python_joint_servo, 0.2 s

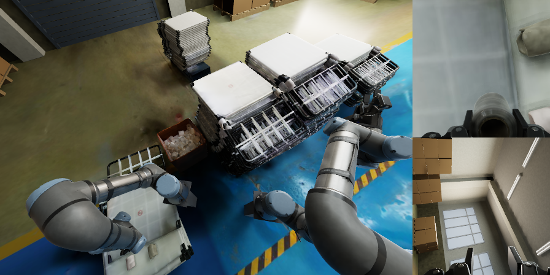R joints -120 -75 -115 -150 -108 100, 452 -609 1111, 93 -18 32, -33 0 94, 43. L joints 67 -122 -138 -9 92 -137, -322 560 486, -4 -3 -100, -92 -40 5, 47. Camera -116 -2 1587, 49 14 -86, 15 -99 -8
right.servo_j([-2.092, -1.309, -2.006, -2.621, -1.883, 1.739])
right.gripper.move(0.043)
left.servo_j([1.167, -2.125, -2.402, -0.156, 1.606, -2.390])
left.gripper.move(0.047)

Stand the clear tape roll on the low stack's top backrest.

right.gripper.move(0.042)
left.servo_j([1.357, -2.207, -2.284, -0.188, 1.614, -2.361])
left.gripper.move(0.007)
